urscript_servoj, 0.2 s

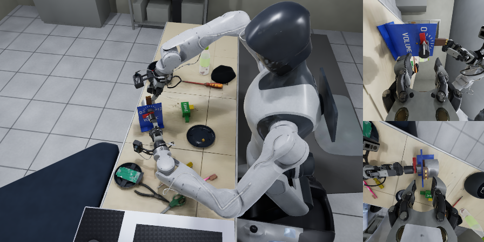R joints 54 -86 -54 -71 62 13 51, 560 -68 220, 36 11 -93, 38 -92 4, 40. L joints 39 -54 -33 -76 -55 -11 -35, 535 36 123, 40 -91 2, -1 2 100, 54. Camera 291 835 1122, 9 -64 -76, -99 -15 1
servoj([0.9380, -1.5053, -0.9511, -1.2441, 1.0811, 0.2288, 0.8963]) # right
rq_move(171) # right
servoj([0.6876, -0.9430, -0.5823, -1.3249, -0.9618, -0.1999, -0.6190]) # left
rq_move(140) # left

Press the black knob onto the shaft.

servoj([0.9554, -1.4893, -0.9318, -1.2459, 1.0640, 0.2433, 0.9107]) # right
rq_move(170) # right
servoj([0.6984, -0.9189, -0.5902, -1.3412, -0.9713, -0.2035, -0.6228]) # left
